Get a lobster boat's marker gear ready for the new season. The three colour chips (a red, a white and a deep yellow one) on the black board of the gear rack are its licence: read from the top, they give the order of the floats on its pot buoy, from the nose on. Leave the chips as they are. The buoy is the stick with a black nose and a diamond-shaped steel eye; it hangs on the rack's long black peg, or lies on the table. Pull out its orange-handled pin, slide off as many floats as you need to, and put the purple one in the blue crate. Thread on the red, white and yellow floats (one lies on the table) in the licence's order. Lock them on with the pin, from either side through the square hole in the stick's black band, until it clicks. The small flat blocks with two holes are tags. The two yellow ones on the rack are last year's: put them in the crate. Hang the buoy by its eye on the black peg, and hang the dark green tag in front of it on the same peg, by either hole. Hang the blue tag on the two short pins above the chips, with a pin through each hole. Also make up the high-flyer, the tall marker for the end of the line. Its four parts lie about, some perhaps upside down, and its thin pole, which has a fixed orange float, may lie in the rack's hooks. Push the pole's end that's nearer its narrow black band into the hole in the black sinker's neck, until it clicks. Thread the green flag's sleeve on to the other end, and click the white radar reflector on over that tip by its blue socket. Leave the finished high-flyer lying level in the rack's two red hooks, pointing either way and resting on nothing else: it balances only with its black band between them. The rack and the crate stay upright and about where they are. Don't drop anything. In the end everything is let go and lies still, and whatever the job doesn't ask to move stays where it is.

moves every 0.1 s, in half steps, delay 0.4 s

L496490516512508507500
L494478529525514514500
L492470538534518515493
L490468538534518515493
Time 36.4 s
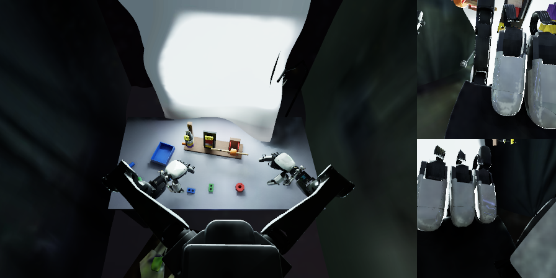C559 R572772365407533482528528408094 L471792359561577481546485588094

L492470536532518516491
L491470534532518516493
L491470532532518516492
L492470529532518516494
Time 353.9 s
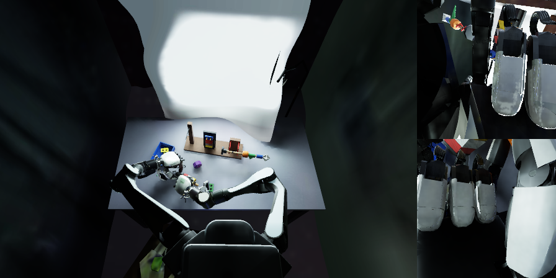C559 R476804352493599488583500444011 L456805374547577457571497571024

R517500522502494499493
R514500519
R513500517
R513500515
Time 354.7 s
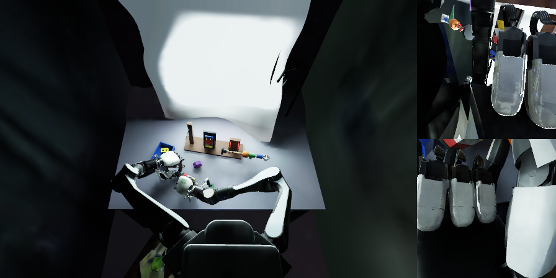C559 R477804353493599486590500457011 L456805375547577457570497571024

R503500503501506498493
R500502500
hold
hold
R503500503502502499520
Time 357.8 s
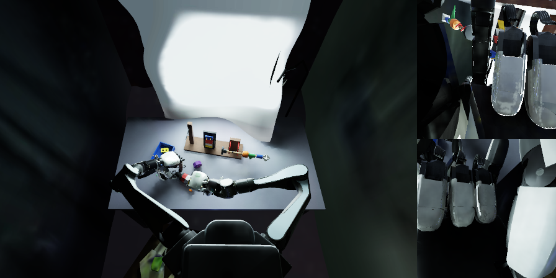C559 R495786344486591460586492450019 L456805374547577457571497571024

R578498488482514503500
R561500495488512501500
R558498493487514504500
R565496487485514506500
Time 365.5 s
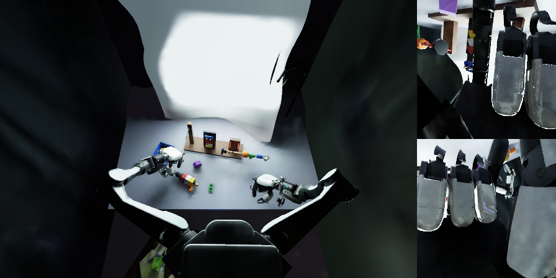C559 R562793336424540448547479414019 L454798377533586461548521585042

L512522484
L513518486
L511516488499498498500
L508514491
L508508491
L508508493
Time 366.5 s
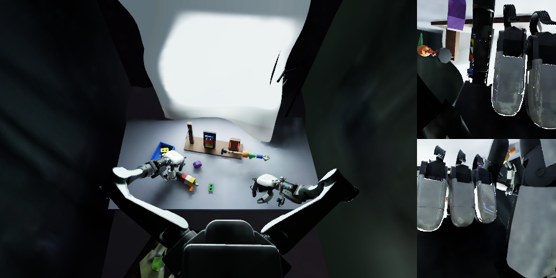C559 R562793336424540448547479414019 L456804375533586461547521586042

L501500498499500498478
L500500500500500500489
L500500500500500500489
L500500500500500500489
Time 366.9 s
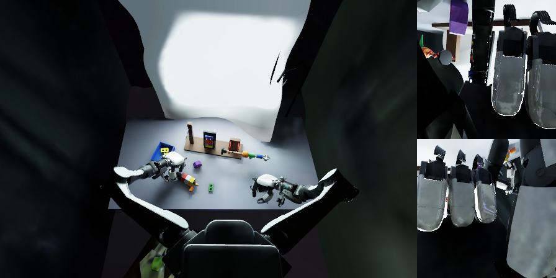C559 R562793336424540448547479414019 L457805374533586461547521586031

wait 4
L491478505
L484456511502502499490
L487450514512510505490
L494454516519514509490
L509456508523518508490
L520454503525522507490
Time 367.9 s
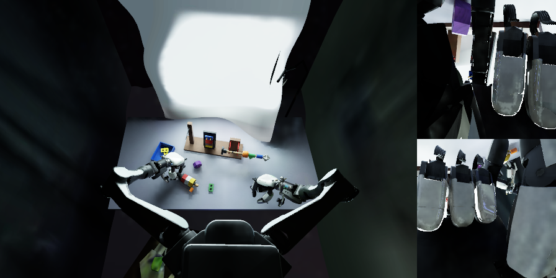C559 R562793336424540448547479414019 L457804373534585459547522585026

L520450503527522507490
L514450506529522508490
L512450507529520508490
L513450509529520506490
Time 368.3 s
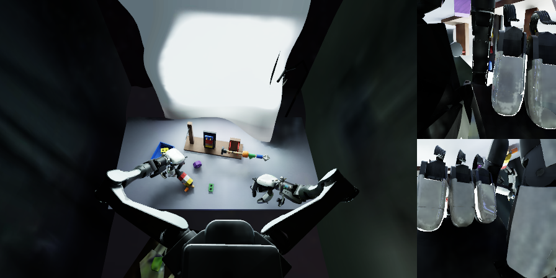C559 R562793336424540448547479414019 L456797375523592468556515581026

L512448511531520506490
L510450512531520508490
L510450512531518508490
L510452514532518509490
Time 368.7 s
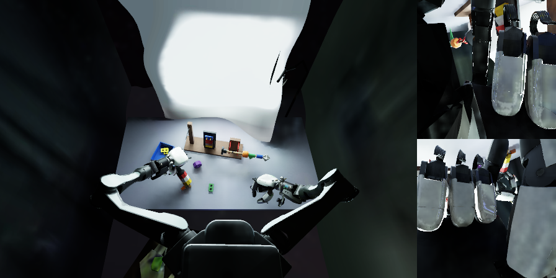C559 R562793336424540448547479414019 L459788376511598484568504573025

L510454514534518509490
L511456516534516509490
L511460516529516508490
L511464516530516510490
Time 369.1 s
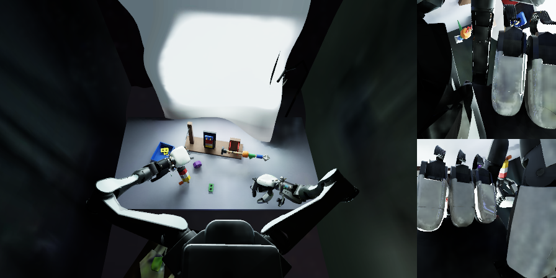C559 R562793336424540448547479414019 L461780379503600504578495562025

L512466521533518513490
L516470520531516512490
L519476522532518511490
L523480522532518511490
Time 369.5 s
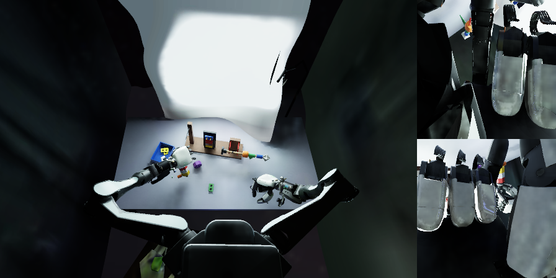C559 R562793336424540448547479414019 L462773382496596526586490550025

L525488522528518511490
L522490525529516513490
L519490528531516512490
L516492527530516510490
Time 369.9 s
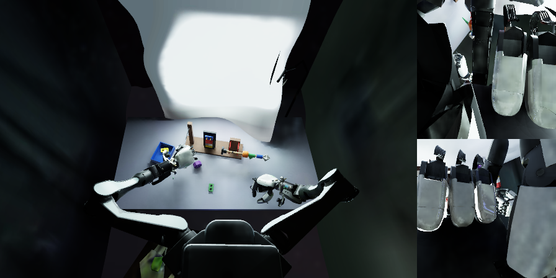C559 R562793336424540448547479414019 L465767386490587549593490536025

L511496518518510505490
L509494516516510506490
L507490517521510508490
L503490518523510506490
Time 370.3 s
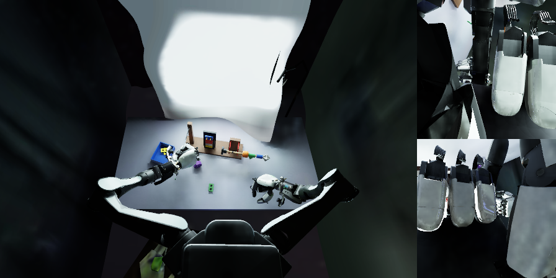C559 R562793336424540448547479414019 L468765391489574567597494523025

L503494512513506502490
L501492512513506502490
L500488513518508505490
L498488515520508505490
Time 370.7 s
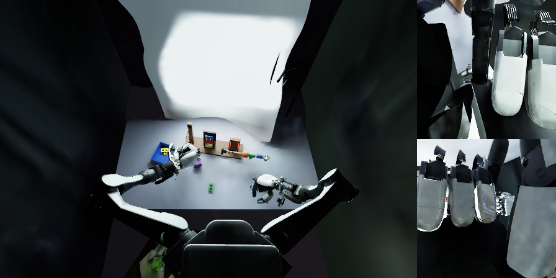C559 R562793336424540448547479414019 L470765394490564577599497516025

L500490513516508504490
L500492508509504502490
L501492504506502500490
L501494502
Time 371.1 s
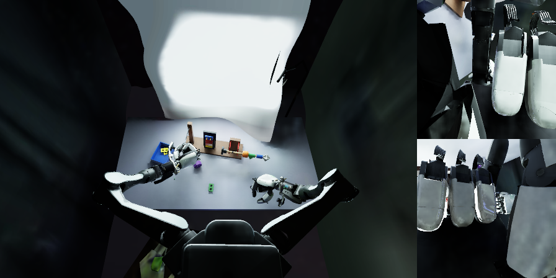C559 R562793336424540448547479414019 L470764397491555583599499511025

L501494502
L501494502
L501492502
L501494502
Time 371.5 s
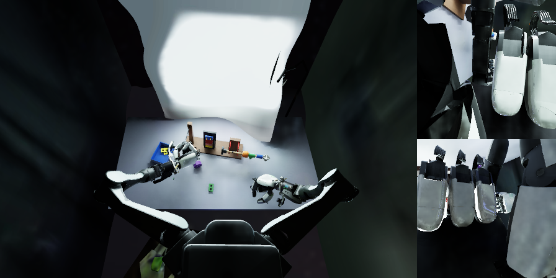C559 R562793336424540448547479414019 L470764398493551586600501508025

L501496502
L499496502
hold
hold
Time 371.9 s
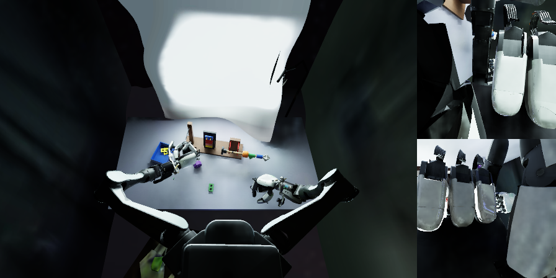C559 R562793336424540448547479414019 L470763398493551586600500508025

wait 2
L500498500487506500490
L501496502475514499490
L496486507476518503490
L493484510478518504490
L491486511478518504490
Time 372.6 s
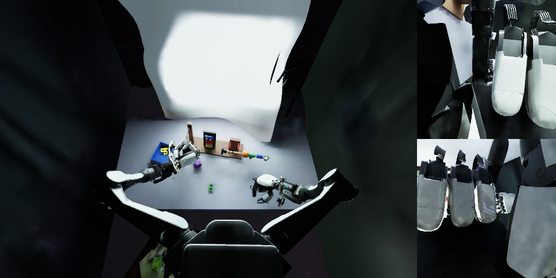C559 R562793336424540448547479414019 L470764398494553585600499507025

L495486510478518502490
L497486511478518502490
L501490512477518500490
L503494512489512499490
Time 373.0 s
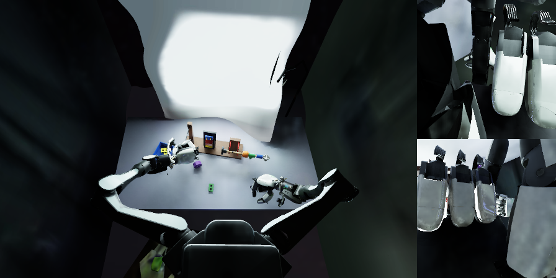C559 R562793336424540448547479414019 L471763397505571570600497496025

L505496509
L505502503
L506502498
L504502499
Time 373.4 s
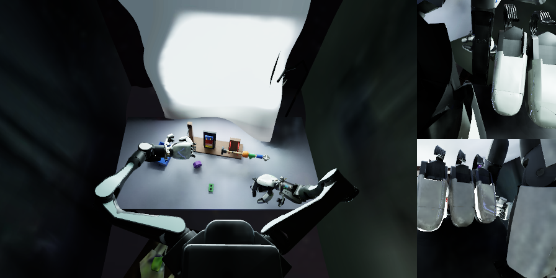C559 R562793336424540448547479414019 L469761398511582556599496486025

hold
hold
hold
hold
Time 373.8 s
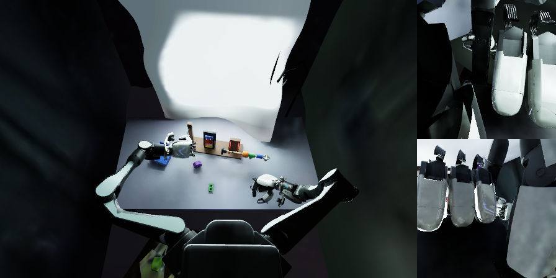C559 R562793336424540448547479414020 L470761399512582556599496485025

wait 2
L503506510498498499490
L505512517497496497490
L505514524
L505512526
L503510526
L505510526
L506506529
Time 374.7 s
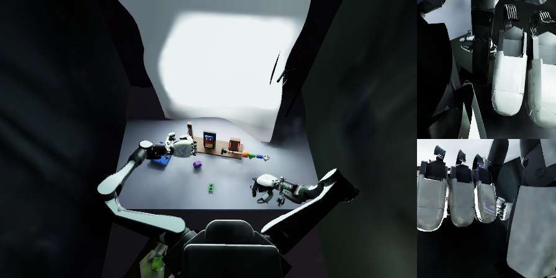C559 R562793336424540448547479414020 L471762400513583555599494486025

L509504533
L510500535
L508500529
L507500523
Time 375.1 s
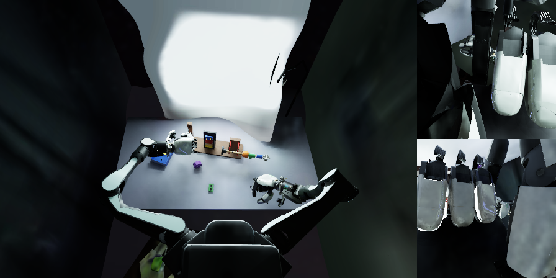C559 R562793336424540448547479414020 L471764405512583554599494487025

L504500513
L503500512
L502498514
L503498518
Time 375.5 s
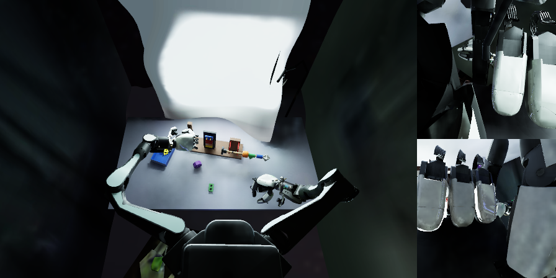C559 R562793336424540448547479414020 L472765411512583555599494487025

L503498518
L504500513
L504500507
L503498503
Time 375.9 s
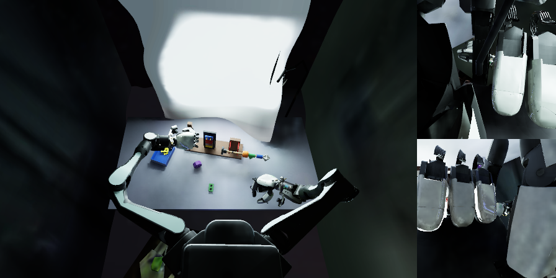C559 R562793336424540448547479414020 L473765413512583554599494487025

hold
hold
hold
hold
